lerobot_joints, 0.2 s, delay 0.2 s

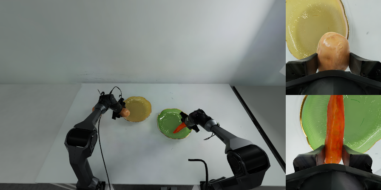R joints 16 92 -58 -13 42 77, 345 -229 96, 36 -4 -93, 74 62 26, 31. L joints -7 107 -83 -14 51 -69, 427 195 112, 30 -22 -93, -87 33 -36, 57. Camera -89 42 851, 67 1 -74, 1 -100 -1
{"right_j1.pos": 16.0, "right_j2.pos": 91.5, "right_j3.pos": -57.6, "right_j4.pos": -12.7, "right_j5.pos": 41.7, "right_j6.pos": 76.6, "right_grip.pos": 30, "left_j1.pos": -7.1, "left_j2.pos": 106.9, "left_j3.pos": -83.1, "left_j4.pos": -14.1, "left_j5.pos": 51.3, "left_j6.pos": -68.8, "left_grip.pos": 56}

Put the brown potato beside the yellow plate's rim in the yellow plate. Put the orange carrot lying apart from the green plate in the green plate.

{"right_j1.pos": 18.1, "right_j2.pos": 98.6, "right_j3.pos": -56.9, "right_j4.pos": -11.4, "right_j5.pos": 27.8, "right_j6.pos": 67.3, "right_grip.pos": 0, "left_j1.pos": -12.7, "left_j2.pos": 117.5, "left_j3.pos": -93.2, "left_j4.pos": -16.5, "left_j5.pos": 52.3, "left_j6.pos": -61.6, "left_grip.pos": 17}
